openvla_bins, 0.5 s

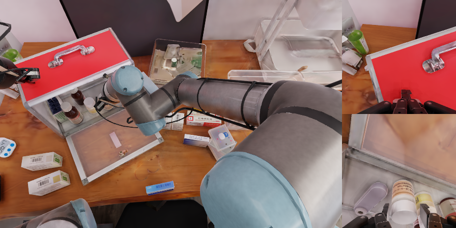R -248 -59 781, -47 9 88, -58 72 -38, 52. L -406 -99 590, -10 -4 99, 99 -13 9, 0. Camera 753, 2 -45 -89

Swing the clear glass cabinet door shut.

150 137 69 128 128 128 151 128 128 128 128 128 128 0
